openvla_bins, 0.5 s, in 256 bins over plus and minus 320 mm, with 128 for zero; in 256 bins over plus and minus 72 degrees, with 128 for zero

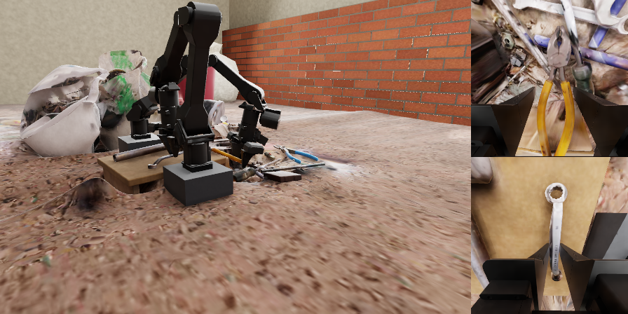R -194 -13 957, 3 97 26, 70 17 -70, 14. L 16 17 1115, -21 94 26, 41 33 -85, 62. Camera 480, 0 -96 -27

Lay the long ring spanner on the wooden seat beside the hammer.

128 128 128 129 128 128 130 128 128 128 128 128 128 58
